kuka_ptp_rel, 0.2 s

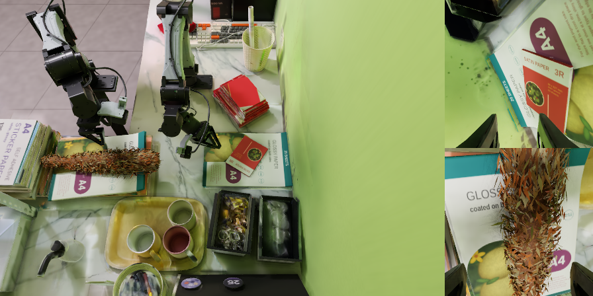R joints 28 112 119 -83 0 -63, 367 -14 218, 23 11 -97, 97 1 23, 79. L joints -2 93 57 -24 -47 49, 367 324 125, 37 72 -58, -41 -44 -80, 31. Camera 828 345 1014, -45 0 -89, 0 100 0

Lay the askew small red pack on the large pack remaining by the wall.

R: GRIP(79.0)
L: PTP_REL {A1 -0.04, A2 0.27, A3 0.26, A4 -0.57, A5 -0.02, A6 -0.12}
L: GRIP(32.4)
